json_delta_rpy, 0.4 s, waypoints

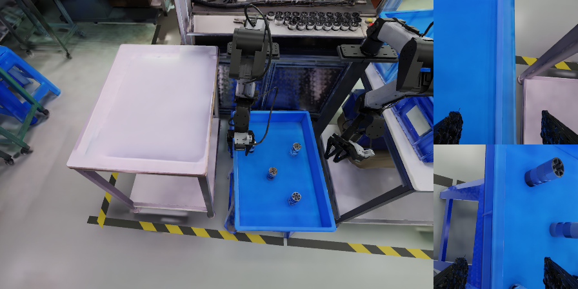R -354 -119 -220, -53 44 -72, -7 83 56, 60. L -356 255 -216, -61 2 -80, -6 100 8, 61. Camera -795 282 607, 50 7 -87, 8 -100 -3

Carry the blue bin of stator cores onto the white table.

{"right": {"position": {"x": -4.9, "y": 28.5, "z": -64.3}, "rotation": {"roll": -0.2, "pitch": 0.6, "yaw": 0.2}, "grip": 0.52}, "left": {"position": {"x": 4.7, "y": 9.1, "z": -68.1}, "rotation": {"roll": -0.1, "pitch": 0.2, "yaw": 0.3}, "grip": 0.52}}
